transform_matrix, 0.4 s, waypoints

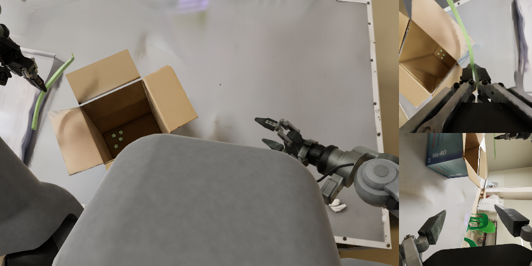R 360 -96 330, 42 80 -43, 20 37 90, 88. L 373 492 332, -16 -24 -96, 22 94 -27, 7. Camera 29 2 1116, 35 6 -93, 18 -98 0
right matrix: -0.883 0.203 0.424 0.360 0.470 0.375 0.799 -0.096 0.003 0.905 -0.426 0.330; gripper: 0.088
left matrix: -0.964 0.215 -0.155 0.373 0.248 0.939 -0.239 0.492 0.095 -0.269 -0.959 0.332; gripper: 0.007

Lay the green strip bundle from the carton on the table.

right matrix: -0.883 0.202 0.424 0.360 0.470 0.375 0.799 -0.096 0.002 0.905 -0.426 0.330
left matrix: -0.966 0.212 -0.150 0.375 0.238 0.954 -0.181 0.561 0.105 -0.210 -0.972 0.289; gripper: 0.000
